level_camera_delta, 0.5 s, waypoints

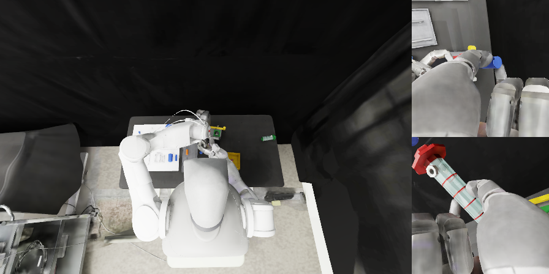R -21 1074 474, -11 -36 93, 98 -20 4, 21, tips -39 -81 196, -38 -109 196, -19 -77 100, 0 -79 94, 19 -84 81. L -48 950 503, -49 67 56, 74 -2 67, 12, tips -38 88 192, -38 107 194, -17 76 101, 2 78 95, 22 81 85. Camera 1268, -1 93 37, 100 1 0

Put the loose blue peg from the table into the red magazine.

R500500500500500500479t500500500i500500500 L502506498500500500488t500500500
